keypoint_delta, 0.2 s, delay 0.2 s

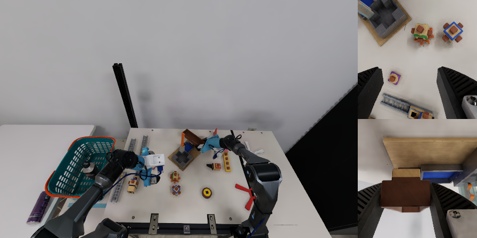R 162 790 554, -50 73 47, -69 0 -72, 52. L -89 682 324, 38 88 27, 16 22 -96, 67. Camera 853, 2 71 70, 100 -3 0

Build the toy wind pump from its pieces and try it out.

R499506499472500471529501529 L500500500501501496500499504
